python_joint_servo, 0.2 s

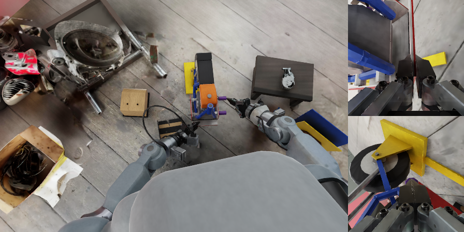R joints -89 47 21 91 144 -16 9, 386 -285 141, 70 41 -58, -68 14 -72, 0. L joints 69 -69 17 -88 53 -6 15, 308 -128 123, 41 -75 -53, -70 12 -71, 4. Camera 102 32 1203, 24 -5 -97, -22 -98 0
right.servo_j([-1.554, 0.828, 0.370, 1.580, 2.510, -0.275, 0.159])
right.gripper.move(0.000)
left.servo_j([1.205, -1.200, 0.290, -1.532, 0.920, -0.107, 0.268])
left.gripper.move(0.004)

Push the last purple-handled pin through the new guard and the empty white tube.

right.servo_j([-1.548, 0.839, 0.360, 1.588, 2.503, -0.262, 0.164])
left.gripper.move(0.000)
